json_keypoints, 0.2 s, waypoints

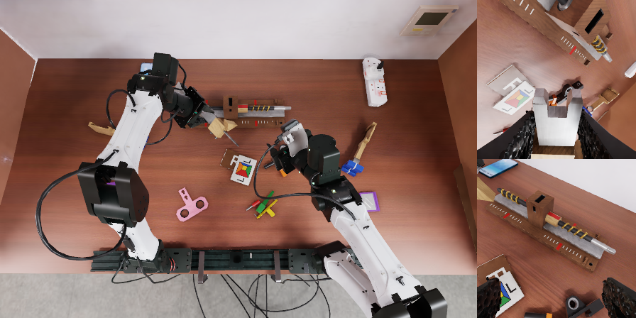R 326 -116 206, 74 42 -52, 54 -84 10, 71. L 414 99 185, 15 -58 -80, 60 -59 54, 30. Camera 38 5 903, 31 0 -95, 0 -100 0
{"right": {"points": [237.1, -166.0, 268.0, 301.9, -77.7, 201.1, 351.0, -153.5, 210.2]}, "left": {"points": [396.1, 168.4, 281.1, 429.3, 84.5, 198.2, 399.3, 114.0, 171.3]}}

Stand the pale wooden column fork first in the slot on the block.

{"right": {"points": [222.3, -134.0, 269.4, 302.6, -49.4, 215.8, 341.6, -131.2, 222.1]}, "left": {"points": [387.3, 162.3, 292.9, 412.4, 77.7, 211.0, 398.5, 86.7, 199.8]}}
